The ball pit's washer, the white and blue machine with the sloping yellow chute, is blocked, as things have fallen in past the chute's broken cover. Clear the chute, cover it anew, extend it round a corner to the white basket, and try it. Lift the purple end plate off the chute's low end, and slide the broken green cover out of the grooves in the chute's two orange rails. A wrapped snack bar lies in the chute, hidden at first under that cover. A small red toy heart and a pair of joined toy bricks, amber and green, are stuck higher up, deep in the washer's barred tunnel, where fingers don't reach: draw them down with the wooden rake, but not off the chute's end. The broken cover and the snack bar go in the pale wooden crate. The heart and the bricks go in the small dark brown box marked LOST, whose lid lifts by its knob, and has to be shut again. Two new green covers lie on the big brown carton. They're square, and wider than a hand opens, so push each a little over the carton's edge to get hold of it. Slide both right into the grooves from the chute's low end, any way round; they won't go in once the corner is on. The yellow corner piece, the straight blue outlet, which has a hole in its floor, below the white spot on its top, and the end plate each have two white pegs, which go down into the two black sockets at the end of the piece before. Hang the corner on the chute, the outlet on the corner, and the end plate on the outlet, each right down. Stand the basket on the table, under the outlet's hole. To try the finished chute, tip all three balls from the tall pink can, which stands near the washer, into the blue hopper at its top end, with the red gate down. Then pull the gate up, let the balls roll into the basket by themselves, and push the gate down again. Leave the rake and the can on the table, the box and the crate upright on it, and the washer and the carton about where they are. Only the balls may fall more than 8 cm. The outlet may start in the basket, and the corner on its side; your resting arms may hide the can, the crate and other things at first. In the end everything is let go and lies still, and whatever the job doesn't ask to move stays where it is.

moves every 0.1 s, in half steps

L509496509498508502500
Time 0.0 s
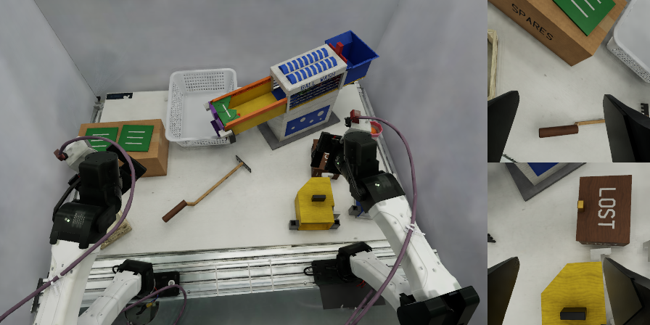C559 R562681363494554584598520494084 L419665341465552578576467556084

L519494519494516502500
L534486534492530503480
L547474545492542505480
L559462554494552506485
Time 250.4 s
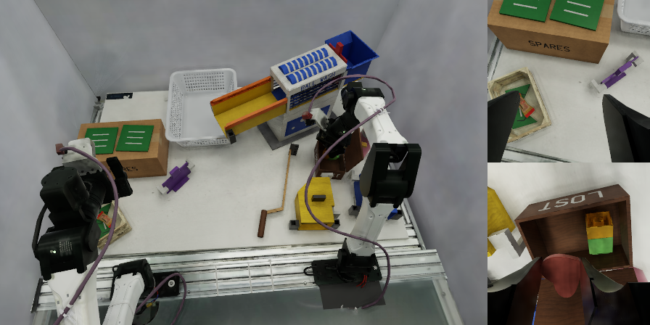C559 R574708382467594505534507594037 L414659335480543588598501522082

R500500494
R500498496
R500498496
R500498496
R500498496
R498514496
R496528496
R496544496
R496548502
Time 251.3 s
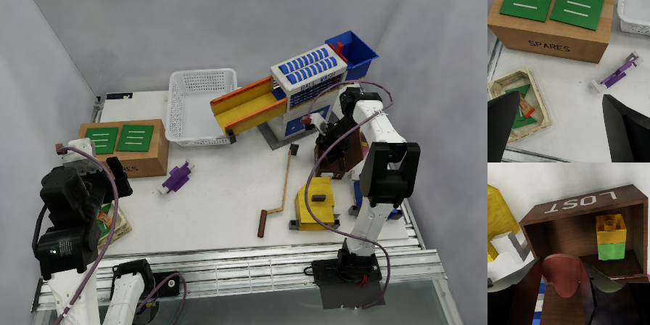C559 R574713380466594501534511593037 L414659335480543588598501522082

R495548510
R497546514506498500500
R497534516506498500500
R497532516
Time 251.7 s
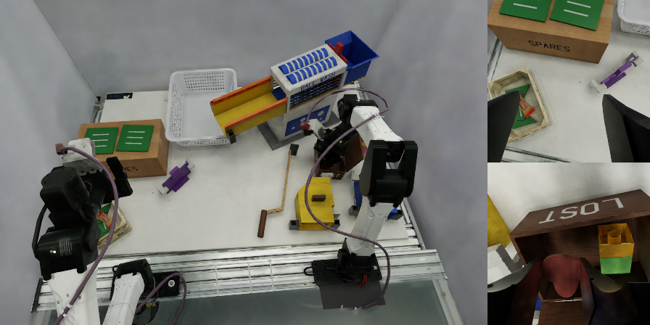C559 R574719380466594501534511593037 L414659335480543588598501522082

R495528514
R495528510
R495526510
R496520508
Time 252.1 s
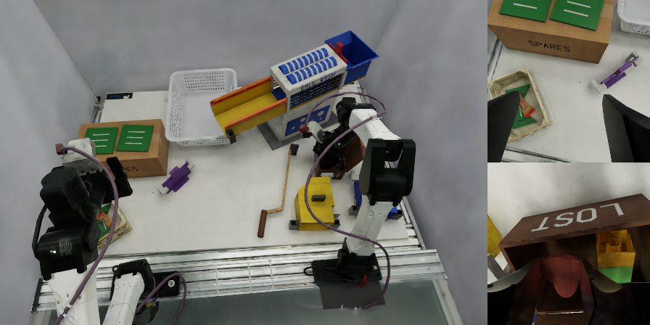C559 R574723380466594502534510593037 L414659335480543588598501522082

R496518508
R496518508
R496522506
R496520506
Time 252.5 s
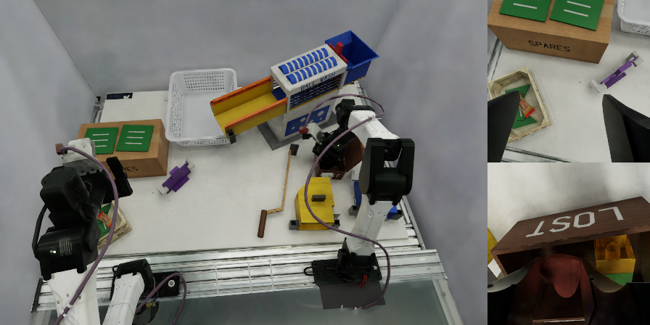C559 R574726380466594502534510594037 L414659335480543588598501522082

R496516504
R496508506
R496504506
R496504504
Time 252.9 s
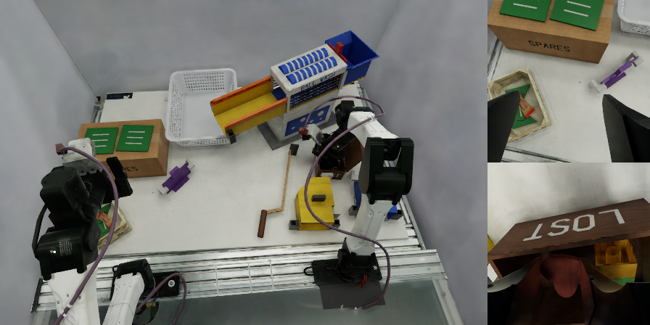C559 R574727381466594503534509594037 L414659335480543588598501522082

R496504504
R496504504
R496504504
R494502502
R496502502
R496502502
R496504502
R496502502
R496504502
R496502502
R496504502
R496502502
R496502502
R496502502
R496502502
R496502502
R496502502
R496502502
R496502502
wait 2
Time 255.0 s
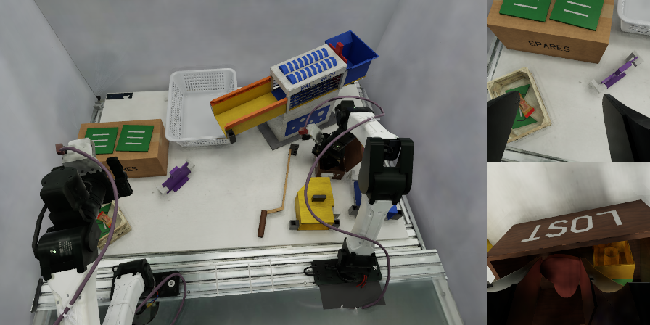C559 R574727381466594503534509594037 L414659335480543588598501522082

hold
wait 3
R500500500500500498514
R500500500500500500514
R500500500500500500512
